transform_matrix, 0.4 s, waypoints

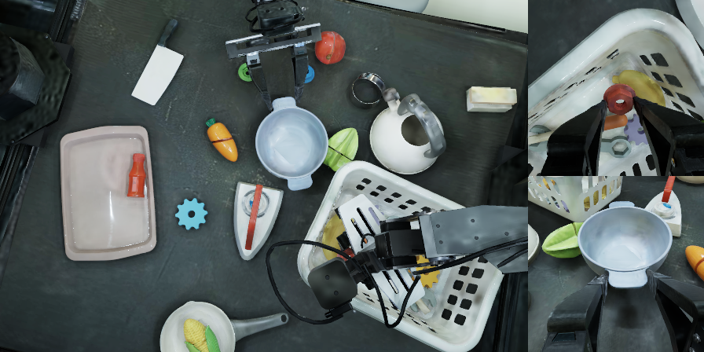R -73 -3 53, 84 40 -36, 43 -90 0, 39. L 152 154 80, 17 -20 -96, -73 -69 1, 26. Camera 171 14 753, -16 -3 -99, -23 97 1
right matrix: 0.331 0.429 0.841 -0.073 0.154 -0.903 0.401 -0.003 0.931 -0.003 -0.365 0.053; gripper: 0.039
left matrix: 0.666 -0.725 0.173 0.152 -0.697 -0.688 -0.200 0.154 0.264 0.013 -0.964 0.080; gripper: 0.026

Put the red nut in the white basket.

right matrix: 0.331 0.429 0.841 -0.073 0.154 -0.903 0.400 -0.003 0.931 -0.003 -0.365 0.053; gripper: 0.033
left matrix: 0.716 -0.676 0.174 0.159 -0.655 -0.737 -0.167 0.176 0.242 0.006 -0.970 0.040; gripper: 0.023
